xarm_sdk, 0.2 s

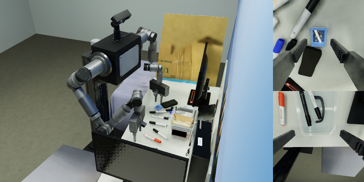R 381 -237 179, 1 0 -100, 21 -98 0, 91. L 265 264 66, 1 0 -100, -98 20 -1, 48. Base. Camera 981 -1209 1285, -44 70 -56, 85 53 0
right.set_servo_cartesian([381.0, -236.6, 179.4, 179.9, -0.4, 12.2])
right.set_gripper_position(844)
left.set_servo_cartesian([264.7, 263.7, 66.1, -179.6, 0.0, -101.8])
left.set_gripper_position(445)
base.move(0.0, 0.0, 0.0)

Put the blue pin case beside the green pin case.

right.set_servo_cartesian([381.2, -236.5, 179.4, 179.9, -0.4, 12.1])
right.set_gripper_position(850)
left.set_servo_cartesian([265.9, 266.2, 56.0, -179.9, 0.2, -102.1])
left.set_gripper_position(494)
